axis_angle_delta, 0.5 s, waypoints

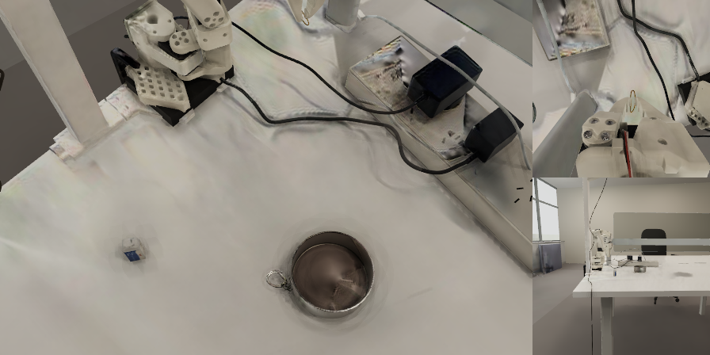R 68 136 80, 2 -1 -100, -41 -91 0, 4. Camera 325 -225 530, -31 34 -89, 73 68 0

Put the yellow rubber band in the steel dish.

position: 11.5 -10.4 1.4; rotation: 0.04 -0.05 -1.00 31.6; gripper: 0.0
